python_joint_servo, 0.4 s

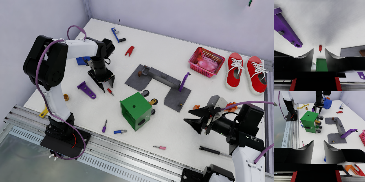R joints -5 46 27 -24 -75 -43, 185 -161 163, 26 95 -19, 96 -26 1, 38. L joints -7 102 63 -54 0 -65, 272 238 25, -4 0 -100, 85 -53 -3, 42. Camera -153 -67 800, 50 17 -85, 33 -94 1
right.servo_j([-0.085, 0.811, 0.467, -0.421, -1.308, -0.757])
right.gripper.move(0.038)
left.servo_j([-0.120, 1.774, 1.104, -0.940, 0.003, -1.136])
left.gripper.move(0.042)

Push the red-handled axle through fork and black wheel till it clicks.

right.gripper.move(0.037)
left.servo_j([-0.118, 1.797, 1.088, -0.883, 0.002, -1.134])
